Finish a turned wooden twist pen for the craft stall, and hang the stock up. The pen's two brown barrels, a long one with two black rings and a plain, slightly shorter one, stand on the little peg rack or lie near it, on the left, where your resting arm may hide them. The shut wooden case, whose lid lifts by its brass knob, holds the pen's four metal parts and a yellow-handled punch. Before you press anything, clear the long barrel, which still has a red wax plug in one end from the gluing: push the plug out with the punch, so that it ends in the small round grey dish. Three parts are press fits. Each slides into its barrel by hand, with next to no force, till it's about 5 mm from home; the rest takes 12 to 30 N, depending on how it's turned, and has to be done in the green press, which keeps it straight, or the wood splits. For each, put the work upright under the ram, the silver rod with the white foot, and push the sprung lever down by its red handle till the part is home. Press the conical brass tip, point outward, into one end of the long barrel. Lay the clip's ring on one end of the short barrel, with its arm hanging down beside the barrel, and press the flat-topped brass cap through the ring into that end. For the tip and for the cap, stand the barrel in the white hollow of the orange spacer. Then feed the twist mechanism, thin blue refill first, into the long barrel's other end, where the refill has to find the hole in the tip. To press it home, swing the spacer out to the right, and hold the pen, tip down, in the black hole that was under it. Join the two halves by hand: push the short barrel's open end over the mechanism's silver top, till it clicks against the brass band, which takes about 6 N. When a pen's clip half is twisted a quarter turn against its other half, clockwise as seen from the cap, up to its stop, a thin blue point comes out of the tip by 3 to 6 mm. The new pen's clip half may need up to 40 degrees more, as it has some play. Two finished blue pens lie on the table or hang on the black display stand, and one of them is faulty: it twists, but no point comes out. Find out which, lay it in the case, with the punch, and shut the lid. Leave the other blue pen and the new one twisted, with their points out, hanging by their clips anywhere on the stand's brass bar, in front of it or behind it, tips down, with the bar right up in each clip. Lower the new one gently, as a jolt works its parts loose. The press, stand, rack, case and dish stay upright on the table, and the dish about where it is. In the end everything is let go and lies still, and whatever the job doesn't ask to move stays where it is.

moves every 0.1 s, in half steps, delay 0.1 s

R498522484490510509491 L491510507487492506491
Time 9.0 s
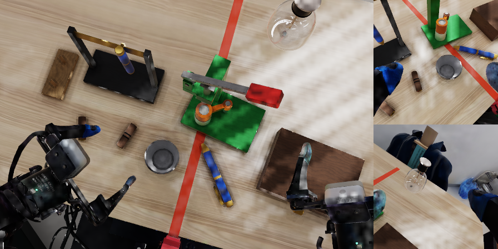C577 R556638279499513599588453507094e542626174 L474662276572548551560495420095e413621204

R497546466478518519491 L484522511474486511492
R492558457474522524486 L481520520473484514488
R491558455474524524490 L481516522475484513492
R490558455475524524486 L479516522475484513488
R490558455475524524490 L479518522475484513491
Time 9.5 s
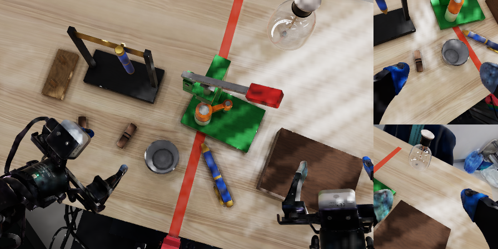C577 R555650270512534593595468499073e535624169 L469669279558568545573482434077e414624208

R490558455474524524486 L480518524475484515487
R490556455474522524490 L482518524475484515491
R490556455475522524486 L483520521475486513488
R491556455475524524490 L481520522475486513492
R490558455475524524487 L480520524473484514488
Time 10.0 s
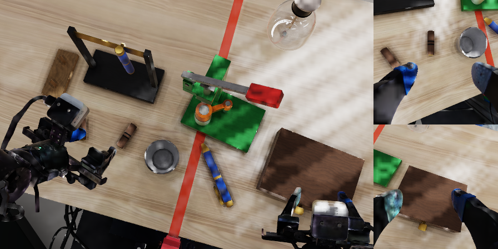C577 R554663260521554581598483487054e528622167 L464673283544583535583477450060e416629216

R490556457475524522491 L480520524473484514491
R490558457474524524492 L480518526473484514488
R490560455474524524500 L480520526473484514491
R492560457475524522500 L478518527475484515488e497498569
R491560461475524524500 L478520525473482516492e493490571
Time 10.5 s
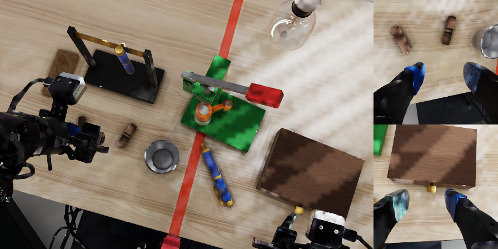C577 R552678248524577560594496467040e523624167 L459680287529595515593476473040e419633231

R499554488485514514500e511520518 L472520525474484518492
R506548515495506505500e524526525 L472520527473484516500
R505528517 L474520526473484516500
R502510508 L477520527471482516500e509482570
L480520524471482514500e510478572
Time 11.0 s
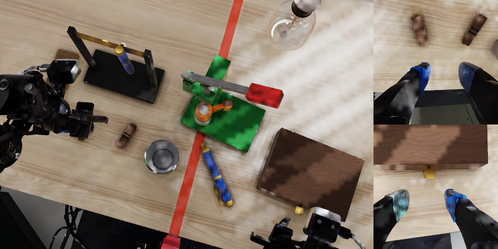C577 R552687247522582553592500461040e523627170 L453686290517598494598482491033e420633244

L470518527476484517500
L477510523487490512500
L493512512493496506500
L497518505e499488519
L496520501497500503500e494486516
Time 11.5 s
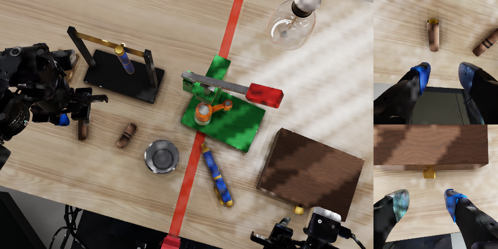C577 R552687247522582553592500461040e524627170 L450690294512597480599489503033e423630255

Re512498499 L486516502498500507500
Re512498499 L485514506500498506500
L490516503
L496518499497500503500
L498512499e496488514
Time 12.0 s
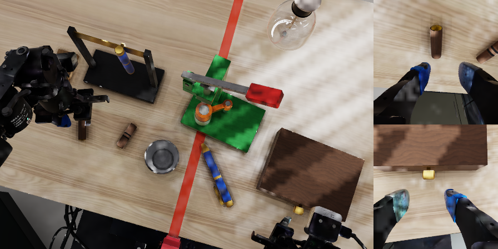C577 R552687247522582553592500461040e525627170 L449694294510597478599491505033e423629257

L498506501e493486512
L487500504
L487500504
L490502501
L492502500
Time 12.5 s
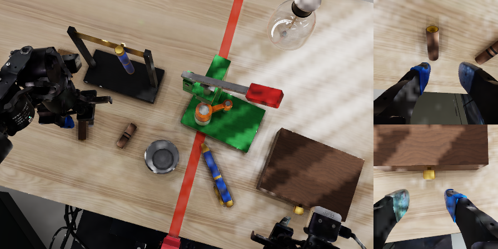C577 R552687248522582553592500461040e525627170 L450695294511597477599490504033e423627258

L494500500
hold
hold
hold
hold
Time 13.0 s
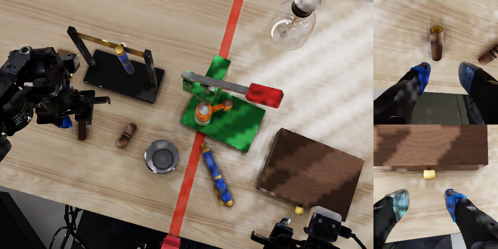C577 R552687248522582553592500461040e525627171 L449695294510597477600491504033e423627258

R503516512 L496514501
R507528519 L493524504502500501500
R508522521 L496522501
R507518519500498500500 L503518497
R505518517 L503518497500500500500
R504516515 L503518497
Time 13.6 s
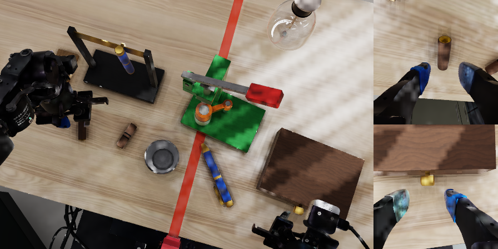C577 R553693250522583552592500460040e526630174 L447699295508597479600493505033e424628259

R502512514 L505514496e502494508
R503512512 L505514496e501494510
R503512512 L499510502
R501512512 L497510505
R501510512 L502512501
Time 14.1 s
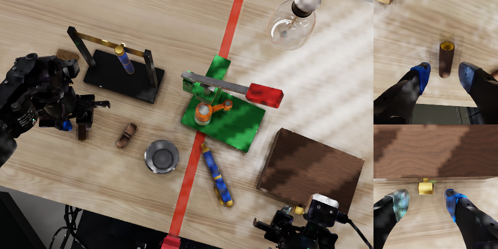C577 R555697253522583552592500461040e527632177 L446703295507598479600494506033e425628260

R500506508 L508508500
R499500504 L508504498
R497498503502498501460 L506500500500502500467
R497498503502498501460 L506500500500502500467
R499500502500498500475 L506500500501502498481
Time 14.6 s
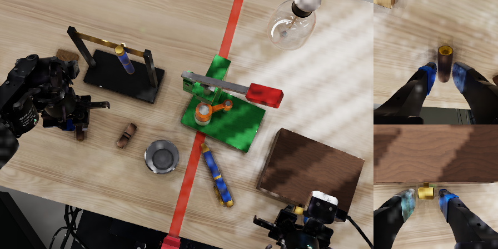C577 R555697254522582553592500461022e528633178 L447704295507597479600494505017e426628260

R501500502500500500483 L508500500501502498485
R500500500500500500483 L504500499500500500485
R500500500500500500483 L502500499500500500485
hold
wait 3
R503468503
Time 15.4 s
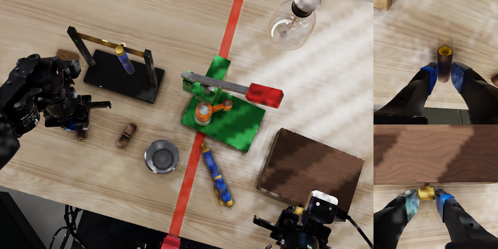C577 R555697254522582553592500461018e528633178 L447704295507598479600494505015e426628260

R505438505502500499490
R511418518508500498490
R513420525508502498490
R517424537508502498490
R518426543505502496490
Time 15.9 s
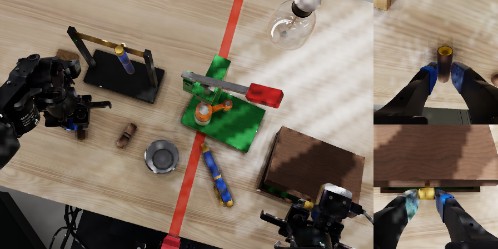C577 R556684257521582553593501462018e530632177 L447703295507598479600494505015e426628260

R524428556507502496490
R528430563511500495490
R533438572511500495490
R533446574509502495490
R523464552508502498490
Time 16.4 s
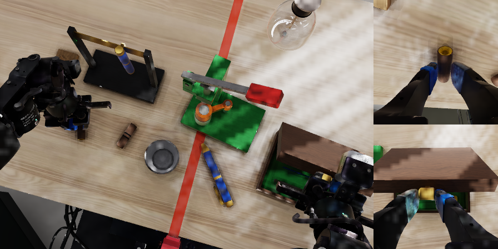C577 R561670269522580555593501462018e536636186 L447704295507598479600494505015e426628260

R524476549506502498490
R529478560505502496490
R524482547
R524490547
R529492560505502496490
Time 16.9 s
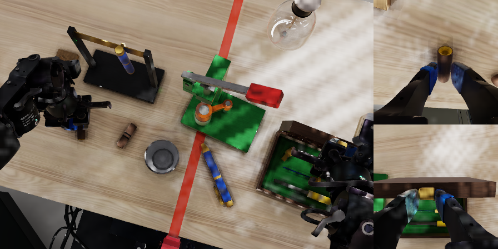C577 R566665282523578558593501462018e541638200 L447704295507598479600494505015e426628260

R523494545
R522502542
R523506545
R523508545502502499490
R516504527
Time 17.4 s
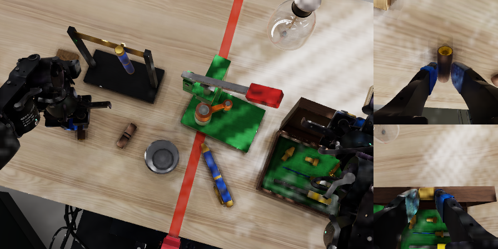C577 R571666294524576560593501462018e544638209 L447704295507598479600494505015e426628260

R512508520
R512510520
R512510520501502498490
R511508516
R508508512
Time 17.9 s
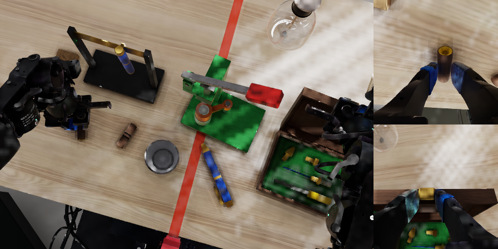C577 R573667298525575561592501462018e545638214 L447704295507598479600494505015e426628260

R510508512
R510508512
R510508512
R507504509
R505502503
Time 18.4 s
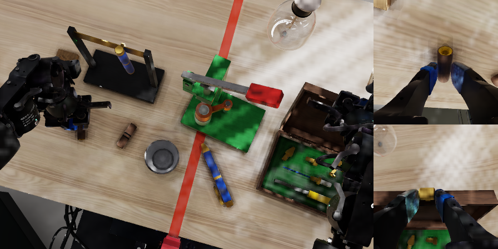C577 R574669301525575561592501462018e545637217 L447704295507598479600494505015e426628260

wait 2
R504500499
R504500499
hold
R502500499501500498514 L500478500
R502500499502500499508 L500456500
R493476475500498500516 L493444504504498499490
R481454447497496503509 L488444508506496500490
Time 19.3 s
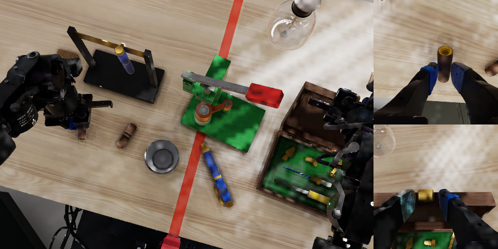C577 R574668301525575561593499462028e545637216 L449698294508598479600493504015e423627259

R485460440494484500507 L483458513521498500490
R488484441489470499500 L483474519534502501490
R490502443485466498500 L477486515536502502490
R491502446487466497500 L479492512536502502490
R490502449487466499500 L479492512536500502490
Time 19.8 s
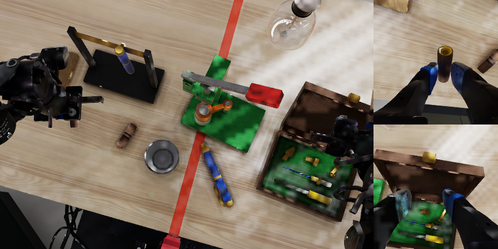C577 R570663288513580558598498481036e549636206 L446690299508600503600491502015e414623253

R489502447485468500500 L479492512536500502490
R491502446485468498506 L479492512534502503490
R490502449487466497506 L478494510534502503490
R490504449487466497505 L480494512535502500490
R489504447485466498500e541454461 L480494510534502501490e490504455
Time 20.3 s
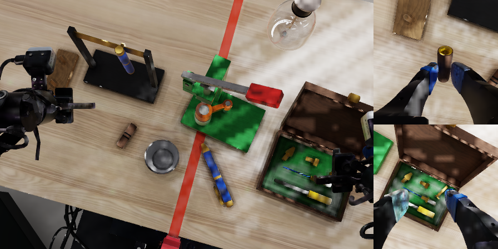C577 R567664276498587550599497511042e555630198 L443688305508593536600492498015e408622244

R489502447485466500500e547444462 L480494510534502503490e493506454
R489504445483462499500 L484496511535500500490
R487506446483464499500 L488498508533502499490
R485506448485464498500 L486496510534502501490
R491502467491478498500e531446483 L485496513535502500490
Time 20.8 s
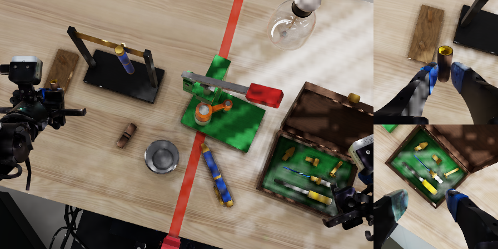C577 R565665264485592536592499540043e563621191 L439684310508576565600494494015e407623235

R496500487496492501500e530450489 L484498511535502500490
R497502490 L482498511534500501490
R495502495 L483496513534500501490
R495502497 L483494515535500500490
R495500497e514474498 L483496515535500500490
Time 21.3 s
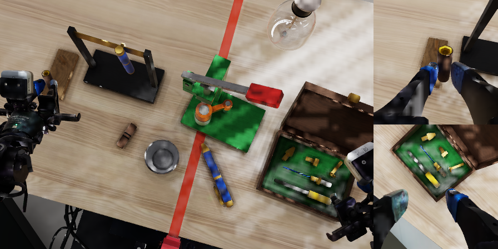C577 R564665261484593532589500546043e568613189 L436681315510547588599498490015e410626230

Re516470500 L484496517535500499490
R501502496 L485496519535500499490
L492504515523500500490
L496516507508500500490
Re513474501 L501516504504500501490
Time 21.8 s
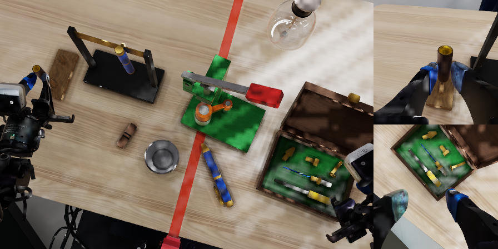C577 R564665260483593531589500546043e569610189 L433681318510526596599500490015e415631229

Re515470502 L499514504506500500490
R505500496 L502516506
L500516506504500499490
L500508506
L501502504
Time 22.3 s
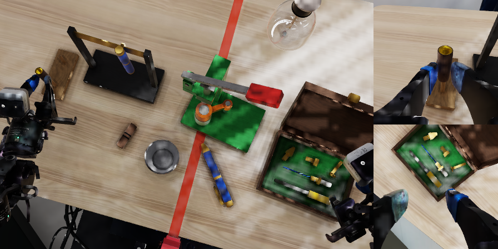C577 R564665261483593532589500546043e571608189 L432684318510522597599500490015e418634231

Re507484502
Re506486500
hold
hold
hold
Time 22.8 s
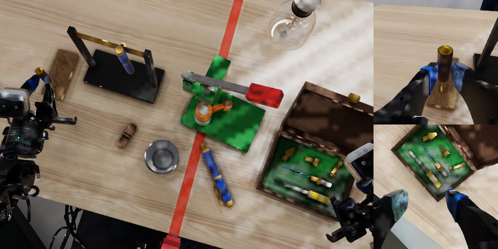C577 R564665261483593532589500546043e571606190 L432685318510522597599500490015e419634232

hold
hold
hold
R501518496504492501481 L500508500
R504538491507484502481 L502514499496502501490
R505556482505476505488 L502522499
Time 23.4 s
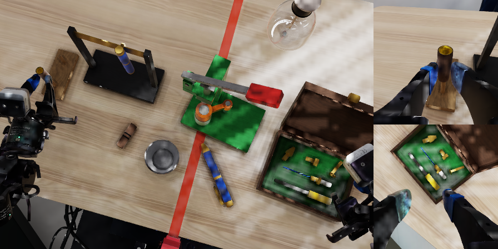C577 R564666261482592534587499550031e571606190 L432685319511522597599500489015e419634232

R504562484508470506500e500508508 L502520499
R503554489509470510500e521474529 L500526500
R508542492508468508500 L502530499
R518532497507468504500 L502534499
R516526504510468506500 L502534501
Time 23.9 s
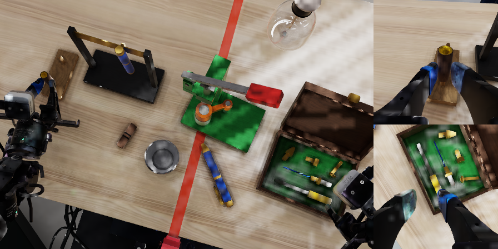C577 R563680257465587534570500571024e573605194 L433691318511523597599501488015e423636235

R515522510512466505500 L501522502
R516522514512466505500 L501508502
R507524519511468509500
R505526517511468509500
R504518513507482504500
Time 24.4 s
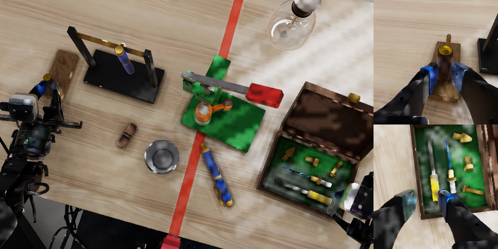C577 R565687257449581528546498589024e575606206 L433694319511524597599501488015e426638238

R501518510502494501500
R498516509
R495518505500496500500
R495516505
R497516505502496501500
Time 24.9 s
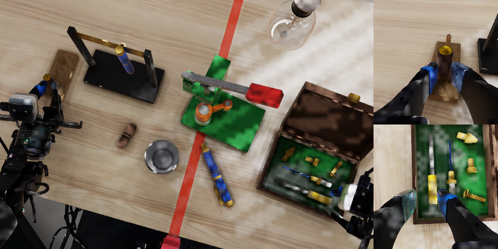C577 R565691258446580527541497591024e573611212 L433694319511524597599501488015e426638238

R497516505
R497516505e488522508
R495510505e490518501
R496502507
R496500501
